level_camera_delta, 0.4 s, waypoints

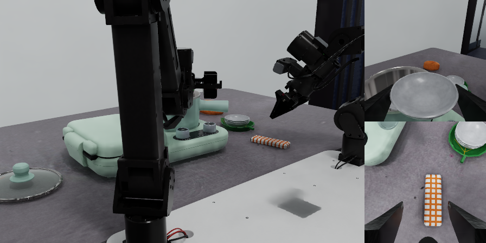R 254 263 1013, -50 80 35, 57 0 82, 58. L 9 168 945, 12 4 99, 99 -1 -12, 77. Camera 361, 0 27 96, 100 0 0

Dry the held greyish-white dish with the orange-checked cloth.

R507554515503504504499 L500500500500500500488
